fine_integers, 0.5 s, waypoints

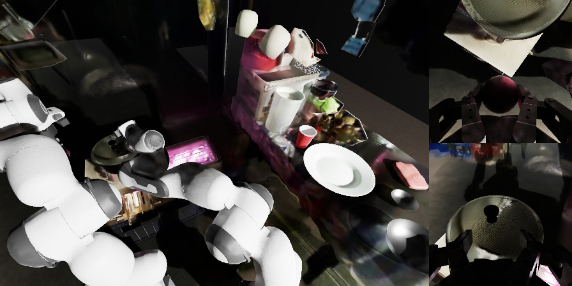R 481 417 462, 47 69 -56, 83 -56 1, 66. L 375 632 483, -1 -3 -100, -48 -88 3, 46. Camera -129 -28 1114, 71 3 -71, 6 -100 3
48083,41736,46197,-21559,-11523,-11502,6611,37459,63153,48317,30125,-7649,-54,4626

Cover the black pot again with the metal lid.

52182,50247,41587,-21846,-11402,-11341,6606,37211,63482,48683,30359,-8132,-20,606
